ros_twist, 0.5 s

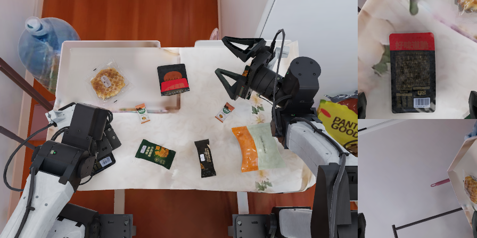R 372 -95 195, 62 77 -11, -27 8 -96, 97. L 196 225 102, 38 21 -90, 50 -86 2, 97. Camera 1 1 864, 32 1 -95, 0 -100 -1

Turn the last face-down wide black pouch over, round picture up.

right_twist: {linear: {x: 0.000, y: 0.000, z: 0.000}, angular: {x: 0.00, y: 0.00, z: 0.00}}
right_gripper: {position: 0.098}
left_twist: {linear: {x: -0.001, y: 0.000, z: 0.000}, angular: {x: -0.01, y: 0.00, z: 0.00}}
left_gripper: {position: 0.098}
